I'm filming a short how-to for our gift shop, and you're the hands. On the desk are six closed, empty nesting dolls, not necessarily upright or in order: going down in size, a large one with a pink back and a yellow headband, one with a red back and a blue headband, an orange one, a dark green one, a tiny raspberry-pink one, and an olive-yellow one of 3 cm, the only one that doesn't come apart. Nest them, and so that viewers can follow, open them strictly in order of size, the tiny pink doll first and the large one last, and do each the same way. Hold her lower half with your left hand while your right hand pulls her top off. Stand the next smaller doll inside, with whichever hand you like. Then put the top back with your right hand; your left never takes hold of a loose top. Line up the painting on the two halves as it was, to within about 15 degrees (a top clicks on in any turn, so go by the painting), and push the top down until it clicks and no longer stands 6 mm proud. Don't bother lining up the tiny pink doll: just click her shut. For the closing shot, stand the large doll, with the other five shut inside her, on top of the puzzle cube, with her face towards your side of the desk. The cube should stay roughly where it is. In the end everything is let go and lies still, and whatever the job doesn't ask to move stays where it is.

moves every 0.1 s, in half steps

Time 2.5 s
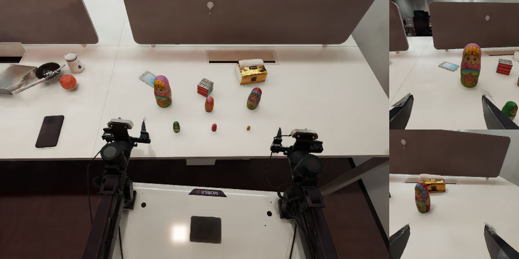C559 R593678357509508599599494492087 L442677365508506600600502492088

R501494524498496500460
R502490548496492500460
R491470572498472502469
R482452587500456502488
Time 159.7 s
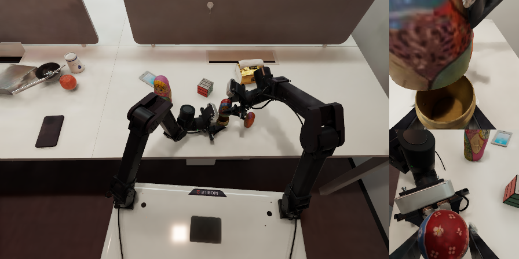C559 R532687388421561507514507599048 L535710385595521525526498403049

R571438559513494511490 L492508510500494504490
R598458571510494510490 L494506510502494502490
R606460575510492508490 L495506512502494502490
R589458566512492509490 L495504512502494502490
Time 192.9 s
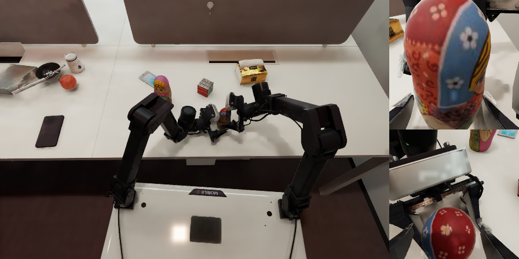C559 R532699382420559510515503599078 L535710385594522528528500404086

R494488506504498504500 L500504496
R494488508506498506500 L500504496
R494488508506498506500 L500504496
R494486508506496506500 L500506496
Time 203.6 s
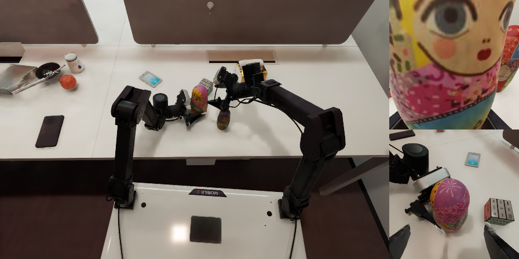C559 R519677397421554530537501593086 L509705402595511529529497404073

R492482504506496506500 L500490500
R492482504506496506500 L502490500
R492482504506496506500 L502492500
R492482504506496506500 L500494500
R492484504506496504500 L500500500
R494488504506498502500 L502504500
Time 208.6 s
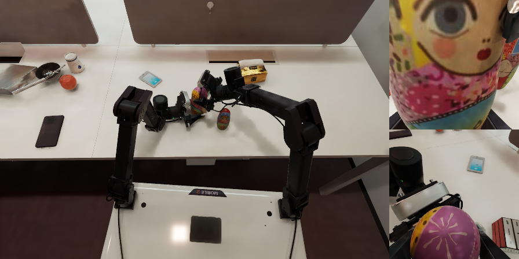C559 R505685402420551531535499593065 L509707402596509528528499404073

R500498498500498500487
R502498498500498500488
hold
hold
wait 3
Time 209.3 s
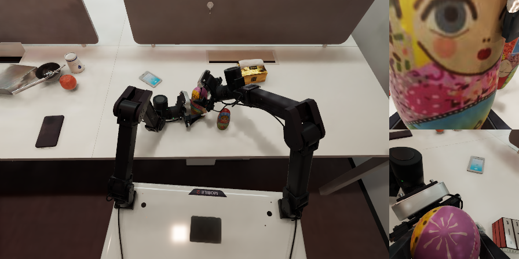C559 R505685402420551531535499594065 L509707402596509528528499404073

hold
hold
R498494498 L500502500
R498490498 L500506500
R500480500 L500504502
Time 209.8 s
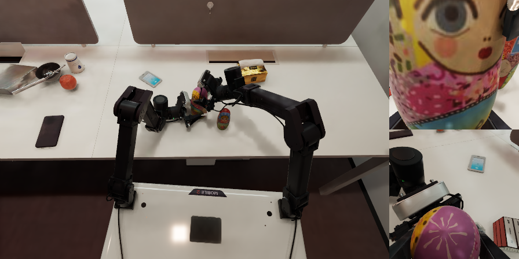C559 R505685401420552530535500594065 L509707402596509527528500404073

R500470500 L498504502
R498456502 L498504504
R496444502 L496508504
R494428502502500506490 L494506504
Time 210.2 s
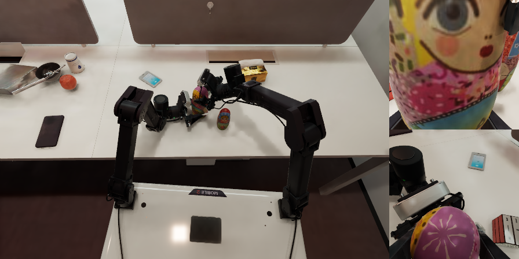C559 R506684401422556529535501594065 L510706401596507526526501403073

R494414502504498508490 L494508502494496502490
R513408521506498510490 L492514502492496504490
R532410539511498512490 L492522502490496504490
R569448557504502504490 L494512504496496502490
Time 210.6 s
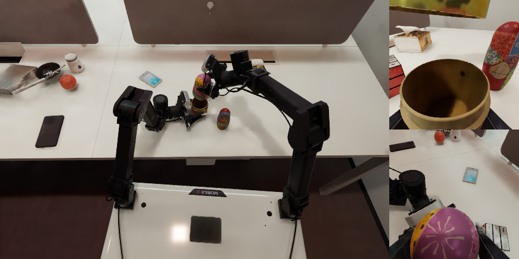C559 R510668406419551530535499594064 L510707402596509527527499404073

R589476566 L496506502
R585482564 L498504504
R573484555 L498504504
R546490536 L498502504
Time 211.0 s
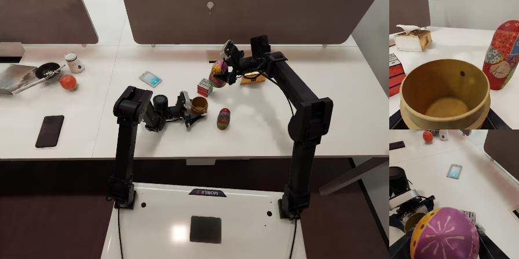C559 R526664418420551532537500593064 L509707402596509527527499404073

R527494521 L498502502
R510500508 L498502502
L498502502
L498502502
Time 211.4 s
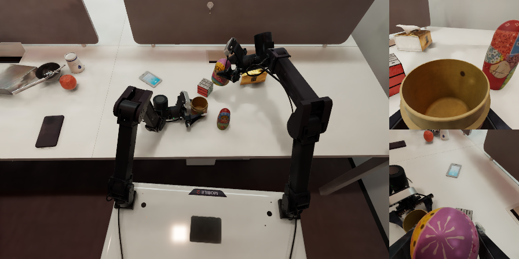C559 R528663419420552530536500593064 L509707402596509527528499404073

R498500504 L498502502
R498500504
hold
hold
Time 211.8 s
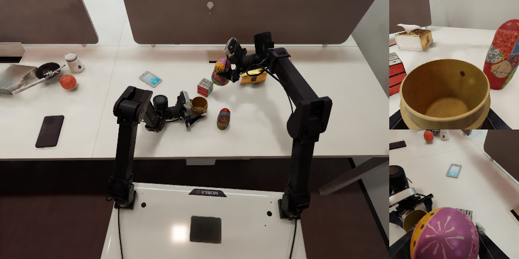C559 R528663420420552530536500593064 L509707402596509528528499404073

hold
L500500502500500500516
L500500502500500500516
L500500500500500500512
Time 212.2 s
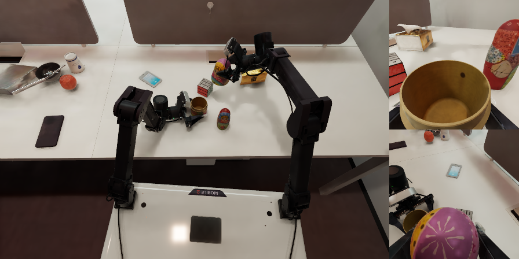C559 R528663420420551530535501594064 L509707402596509528528499404086

hold
hold
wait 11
L478494495
L453486488
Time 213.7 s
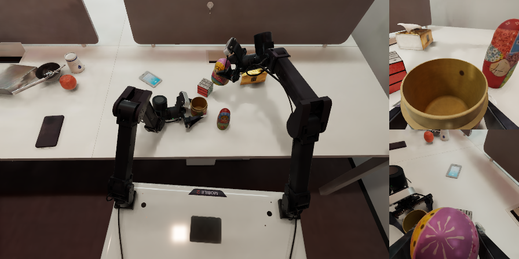C559 R528663420420551530535500594064 L507707401595509529529499404087

L426460469500498502500
L414442454500496502500
L467432434498484506500
L522434421494474510500
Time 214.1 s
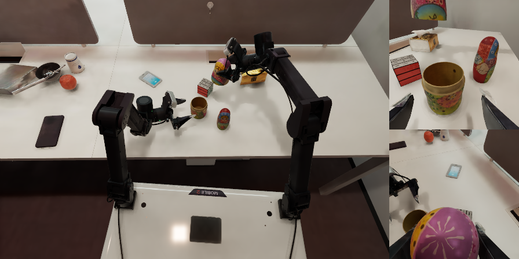C559 R528663420420551530535500594064 L497695391593512536536500407087

L570448419493468512500
L579464428491460512500
L581486434487456513500
L579494440487452513500
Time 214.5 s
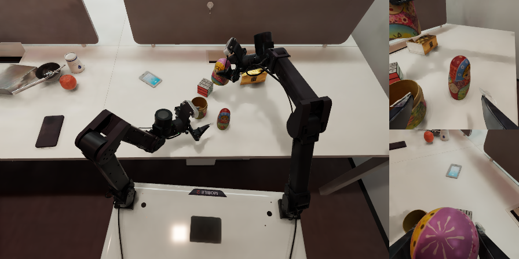C559 R528663420420551530535500594064 L514687375582520554555501416087

L565512471487454513500
L554522497487456513500
L533524520490470508500
L521524523494484504500
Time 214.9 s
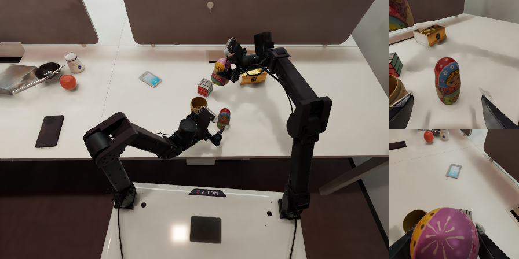C559 R528663420420551530535500594064 L524690373568529568570501429087

L507516518498494500500
L502504508
L502494506
L502498504
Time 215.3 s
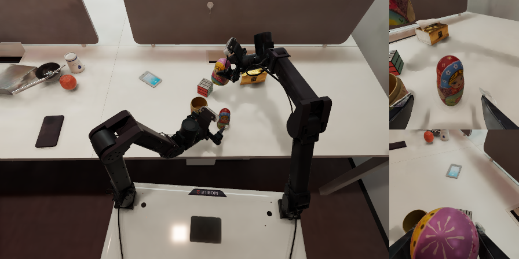C559 R528663420420551530535500594064 L524692375566529569572501430087

hold
hold
hold
hold
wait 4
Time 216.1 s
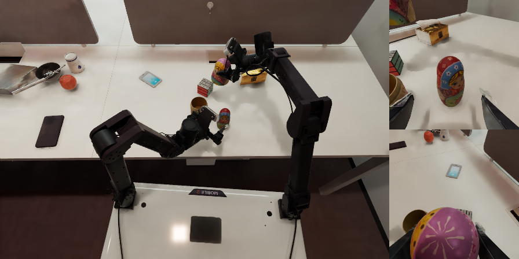C559 R528663420420551530535500594064 L524691375566529569572501430087

L508502508500500500484
L517506515500500500484
L529510529500500500490
L540514536
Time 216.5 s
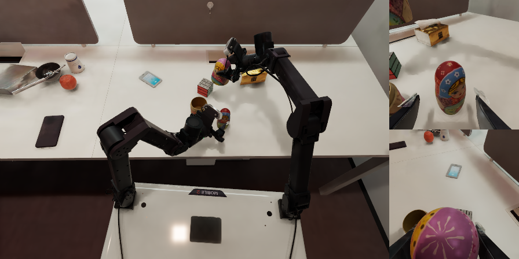C559 R528663420420551530535500594064 L528693379566529570572501431072

L542512538
L538510534
L527506525
L519508515
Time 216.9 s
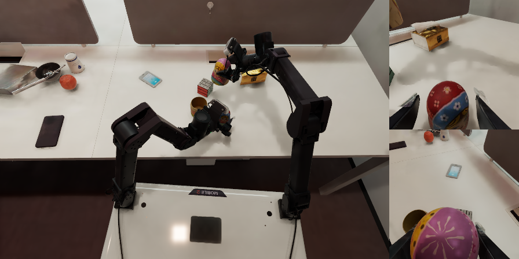C559 R528663420420551530535500594064 L534694385566528570573500431072

L508508504
L502506500
L500506498
L500506498
L500504498
L500504498
L500504498
L500504496
L500504496
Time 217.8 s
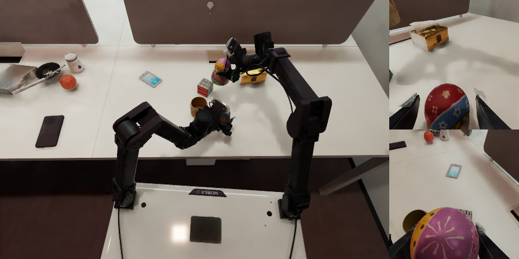C559 R528663420420551530535500594064 L535694386566528570572500431072

hold
hold
hold
hold
hold
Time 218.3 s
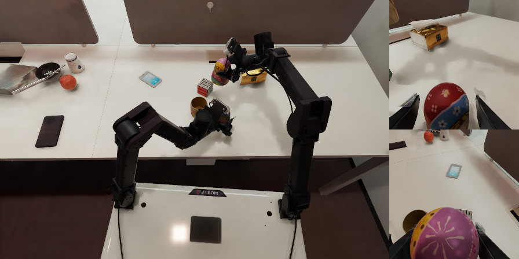C559 R528663420420551530535500594064 L535695386566529569572501431072

hold
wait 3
L502500500500500500460
L502500500500500500460
L500500500500500500472
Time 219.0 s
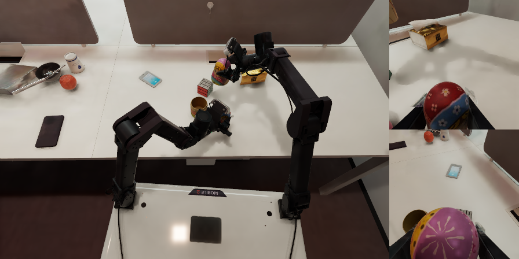C559 R528663420420551530535500594064 L535695386566529569572501431047

L500500502500500500485
L500500502500500500485
L500498502500500500486
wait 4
L500474502
L500448502
L485408513502514498490
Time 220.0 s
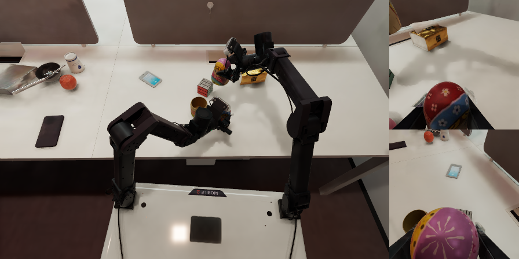C559 R528663420420551530535500594064 L535689386567530568571501429046

L467388524502530498490
L436398541502538498490
L420420548500542500490
L414442546498546502490
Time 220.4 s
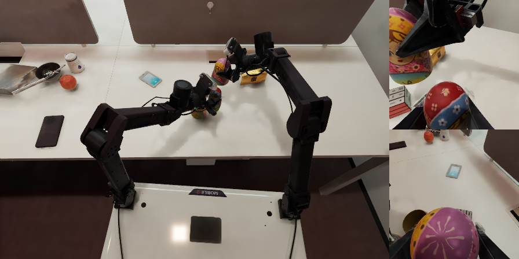C559 R528663420420551530535500594064 L524672394579528555557500418046

L414444544500548500490
L437478529502546500490
L459514516500544500490
L484542501498530500490
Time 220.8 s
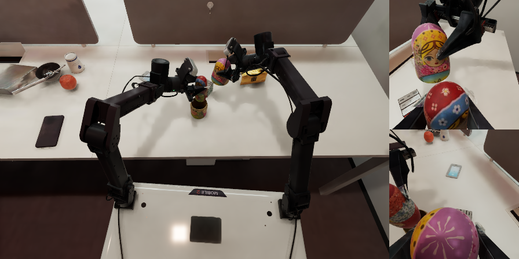C559 R528663420420551530535500594064 L510668403591529531533499406046

L496538494500516498490
L506516494504508498490
L506504498
L504498500
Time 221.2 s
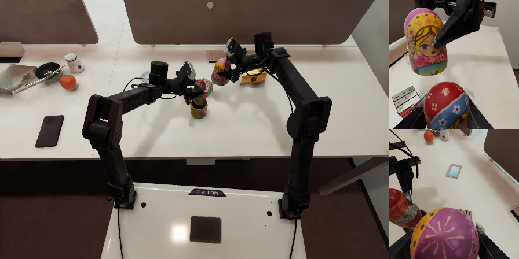C559 R528663420420551530535500594064 L509672402592529527529499404046

L504496500
L504498498
L504498500
L504496500
L504496498
L504498498
L504496500
L504496500
L504498498
L504496498
L502508498
L500518498
L500540498
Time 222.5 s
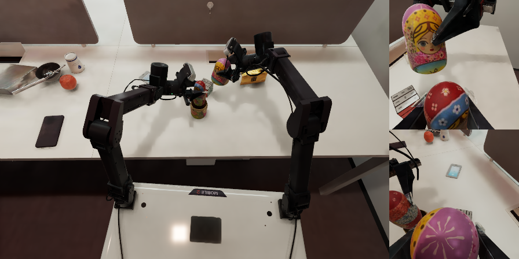C559 R528663420420551530535500594064 L509673402592528527529499404046

L500554498
L502560500
L502556500
L502550500
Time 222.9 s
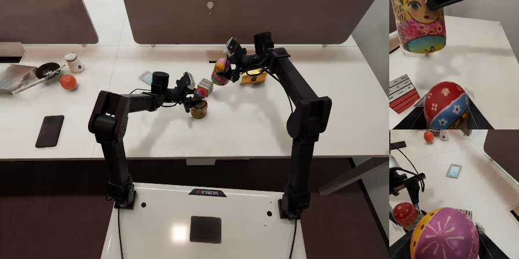C559 R528663420420551530535500594064 L509684402592529527529498404046

L502546500
L502532500
L502520500
L502508500
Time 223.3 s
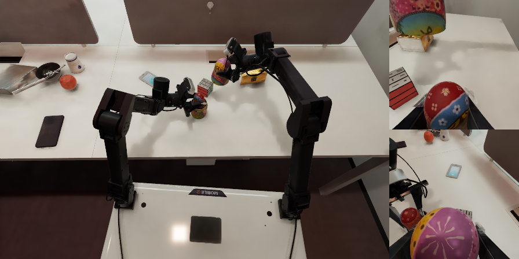C559 R528663420420551530535500594064 L509692402592529527529499404046

hold
hold
hold
L502500498500502498540
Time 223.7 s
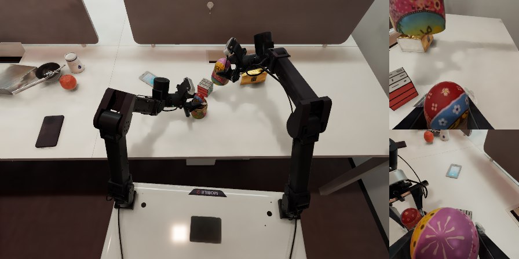C559 R528663420420551530535500594064 L509692402592528527529499404046

L502500498500502498540
L500502500500500500533
L500504500498500500513
L500504500
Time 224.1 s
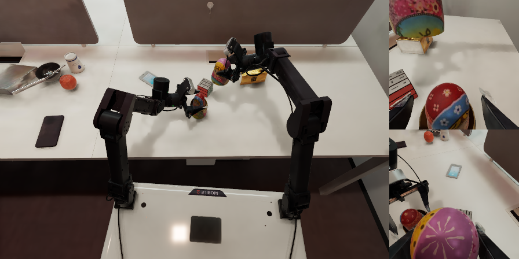C559 R528663420420551530535500594064 L509691402593527527528500404087

L500504500
L500504500
L498504500
L498504500
L500504500
R479498483 L500504498
R460498468 L500504500
R425492442 L494514496500500494500
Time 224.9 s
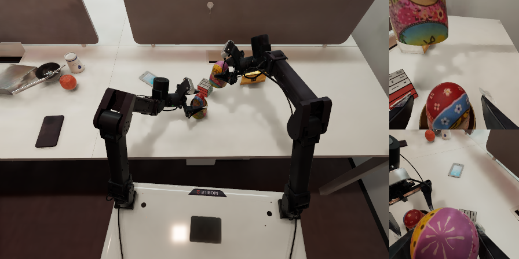C559 R525665418420552530535501594064 L509691402593527527528500404087

R400484427 L486522495502500490500
R405484430 L488548497501498484500
R423490444 L496562500503498482500
R459506470 L502562500503500482500
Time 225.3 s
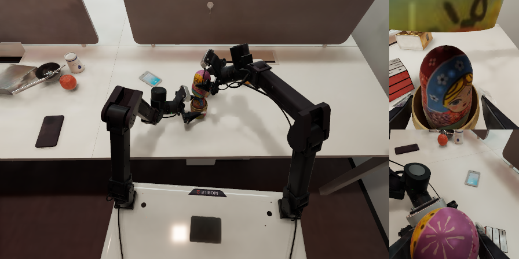C559 R506663403419552528533500594064 L507702401595518527528499404087

R481516487 L504548502505500482500
R498512500 L508524506505498486500
L512510505504498490500
R500492502 L510498506
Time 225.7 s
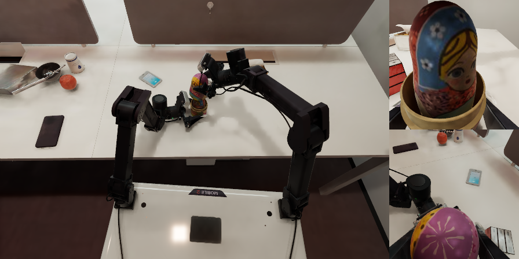C559 R504666402420552529534500594064 L509706401596509527527500404087

R500494500 L504500504
R502494500 L500502504
R502494500 L500504504
R502494500 L500504504
R502494500 L500504504
R502496500 L500504504
R502496500 L500504504
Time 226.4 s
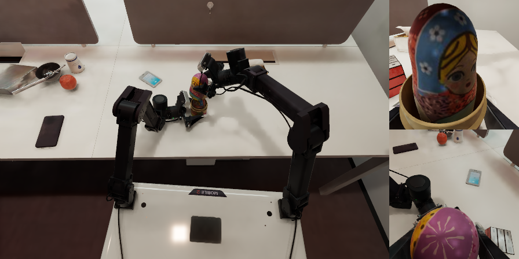C559 R504666402420552529534500594064 L509706401596509527527500404087

R502494500
R502494500
R502494500
R502494500
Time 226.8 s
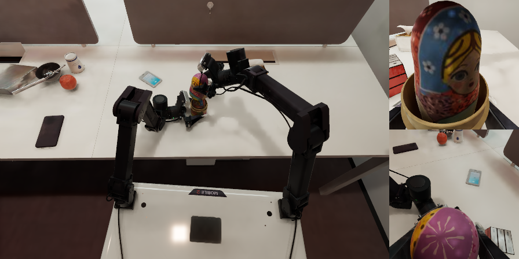C559 R504665402420552529535500594064 L509706402596509528528499404087

R502494500
hold
hold
hold
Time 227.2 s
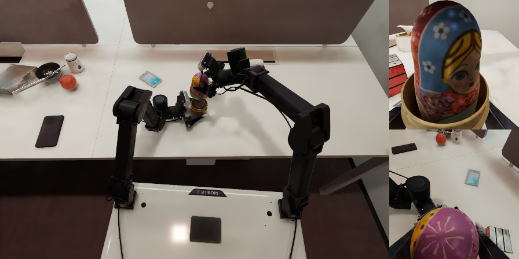C559 R505665402420552530535500594064 L509706402596509528528499404087

hold
hold
R500510500 L500500498498500502472
R500520500502500502490 L500500498498500502472
R500536500502500504490 L500498500500500500482
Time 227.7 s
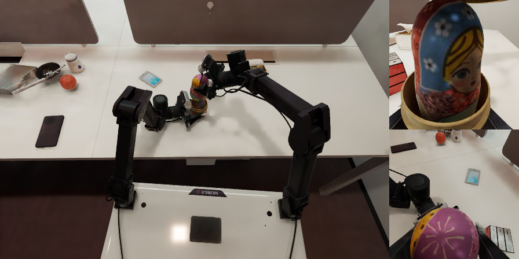C559 R505668402420551531536499593064 L509707402595510528528498404074

R502544502502500508490 L500498498502500500485
R504544500504498510490 L500498498502500500486
R506542500505498512490 L500498500502500500486
R504528500504498510490
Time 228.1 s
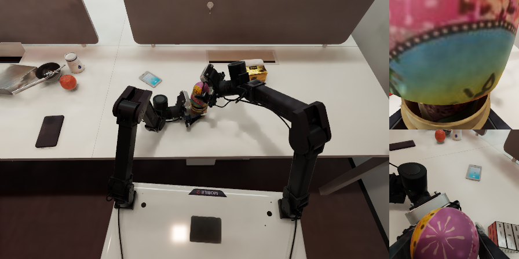C559 R506677401418548532536500593064 L509707402595510528528498404074

R502516498504498510490
R500506498504498508490
hold
R498494500
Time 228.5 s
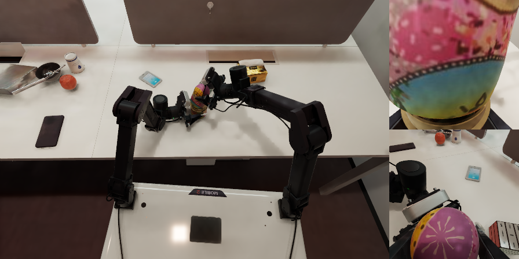C559 R506679401417544533536499593064 L509707402595510528528498404073

R498494500
hold
hold
R502504498
R504512496
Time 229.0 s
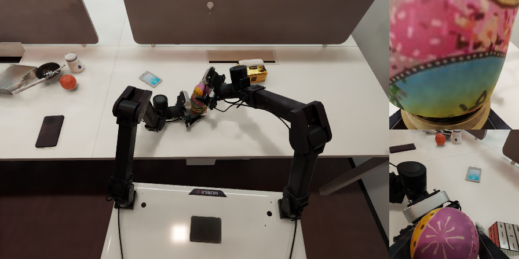C559 R507679401416544533536499593064 L509707402595510528528498404073

R504516496
R502516496
R500512498
R502516498
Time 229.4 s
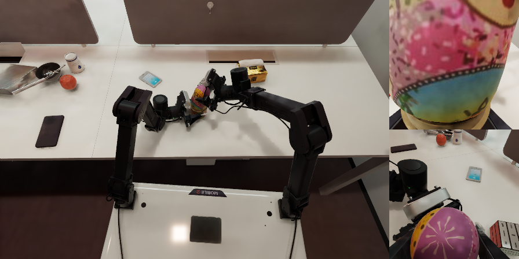C559 R507680401415543532535499594064 L509707402595510528528499404073

R502518498
R502518498
R502518498
R502518500
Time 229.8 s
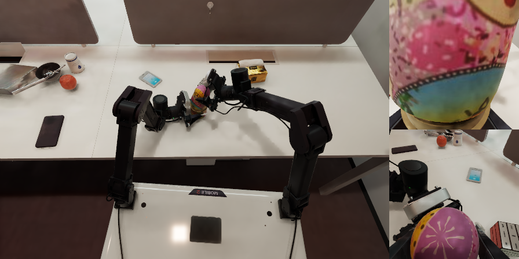C559 R507680401415541532535499594064 L509707402595510528529499404073

R504518500496502494490
R504518500496502494490
R504518500496502494490
R504518500
R504518500
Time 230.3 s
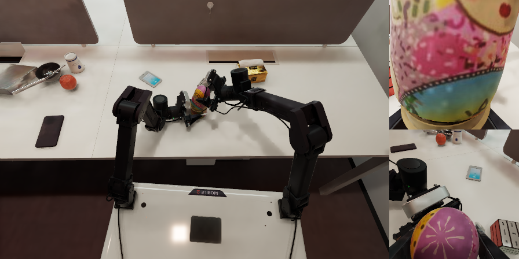C559 R507681401416543532536499593064 L509707402595510528529499404073

R500514500
R500514500
R502512500
R502512500
R502512500
R502512500
R502512502
R502512502
R502510500
R502510500
R500512502
R500510502
R498510502
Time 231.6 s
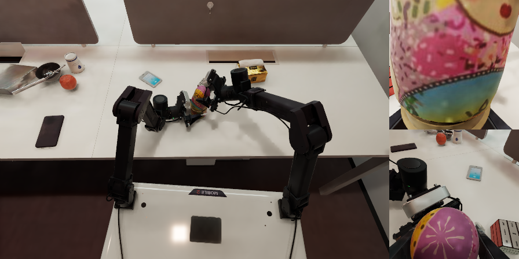C559 R507681401416543532535499594064 L509707402595510528529499404073

R496510502
R496510504
R496508504
R496506504
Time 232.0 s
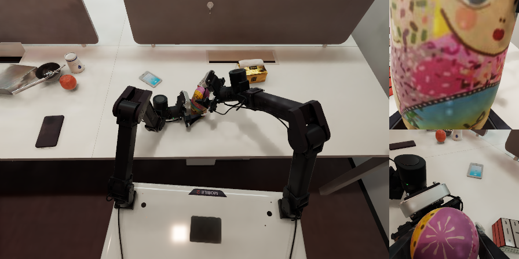C559 R507683401416545532536500593064 L509707402596510528528499404073

R494498504
R494496504
R494496504
R494496504
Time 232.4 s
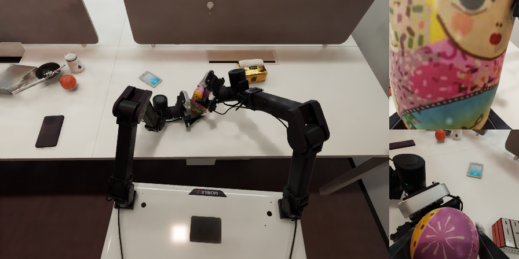C559 R506683401417545532536500593064 L509707402595510528528499404073

R494496504
R496496508
R498496510
R500496508
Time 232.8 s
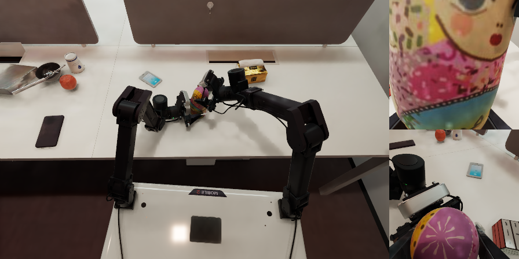C559 R506683401417545532536500593064 L509707402595510529529499404073

R498496506 L502498496
R498496504 L502498496
R498496504 L502500496
R496496498 L504500496
R494496490 L504498496
R494496492 L502500496
R496496496 L502500496
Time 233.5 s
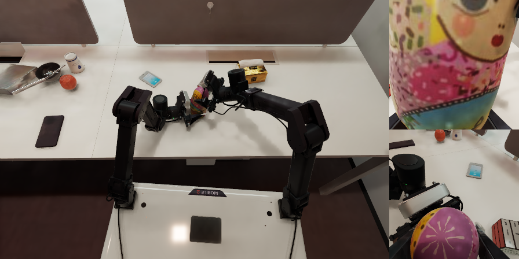C559 R506683401417545532536499593064 L509707402595510529529499404073

R496496496
R496496496
R496496500
R498496504
R496496504
R494496504500498498490
R494496504498498494490
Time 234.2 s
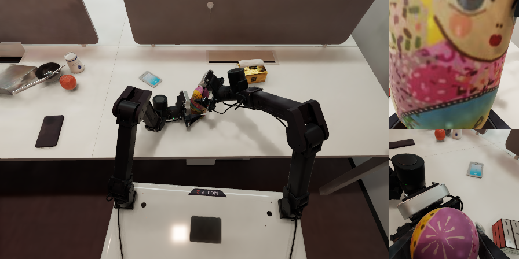C559 R506683401417546531536500593064 L509707402595510529529499404073

R494496504498500492490
R496498502500500492490
R496500502500500492490
R498502502
